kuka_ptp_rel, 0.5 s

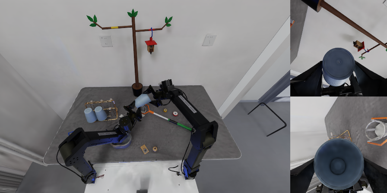R joints 19 97 95 -37 -37 60, 412 -58 291, 36 76 -54, -22 -49 -84, 83. L joints -48 94 45 57 -30 -117, 378 13 259, 95 -31 7, 10 50 86, 62. Camera -125 -22 880, 68 -3 -73, -4 -100 1

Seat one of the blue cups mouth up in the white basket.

R: PTP_REL {A1 -0.20, A2 0.00, A3 -0.20, A4 0.10, A5 -0.37, A6 -0.25}
R: GRIP(42.3)
L: PTP_REL {A1 0.04, A2 0.00, A3 0.04, A4 0.01, A5 -0.30, A6 0.01}
L: GRIP(80.3)
